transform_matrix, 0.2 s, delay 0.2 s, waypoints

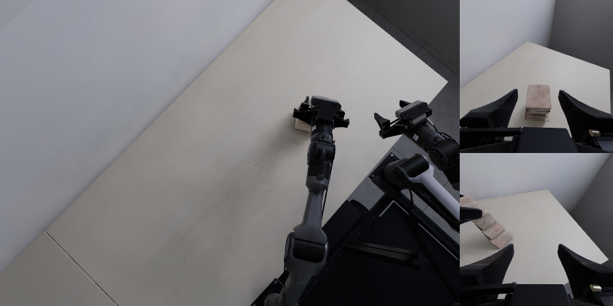R 174 -370 221, 73 -27 -63, -33 -94 2, 83. L 342 -238 220, 44 -69 -57, -84 -54 0, 80. Camera 297 211 1321, 12 -13 -98, -71 -70 0
right matrix: 0.598 -0.332 0.730 0.174 -0.190 -0.943 -0.273 -0.370 0.779 0.025 -0.627 0.221; gripper: 0.083
left matrix: 0.308 -0.843 0.441 0.342 -0.485 -0.538 -0.690 -0.238 0.819 -0.002 -0.574 0.220; gripper: 0.080

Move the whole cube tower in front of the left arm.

right matrix: 0.598 -0.327 0.732 0.174 -0.188 -0.945 -0.268 -0.369 0.779 0.023 -0.627 0.221; gripper: 0.084
left matrix: 0.303 -0.845 0.440 0.328 -0.484 -0.534 -0.693 -0.223 0.821 -0.003 -0.571 0.230; gripper: 0.100
